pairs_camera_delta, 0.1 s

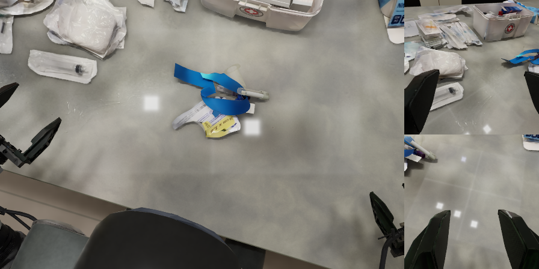R 269 86 531, -18 -68 71, 97 -24 2, 43. L -251 -42 559, 62 -73 29, 78 62 -12, 82. Camera 714, -2 -8 -100

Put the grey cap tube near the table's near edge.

R: position x=-31 y=-42 z=+31 rotation rx=-8.8 ry=+5.3 rz=-16.6 grip=-3
